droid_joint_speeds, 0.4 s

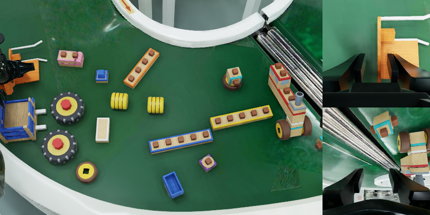R joints -8 110 -83 24 34 -34, 508 -314 107, 63 14 -76, -20 98 1, 51. L joints 25 126 -97 -4 36 8, 503 535 27, 50 18 -85, 35 -94 2, 33. Camera 10 22 1019, 42 9 -90, 20 -98 0

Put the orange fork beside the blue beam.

[0.00, 0.00, 0.00, 0.00, 0.00, 0.00, 0.28, 0.00, 0.00, 0.01, 0.00, -0.02, 0.00, 1.00]
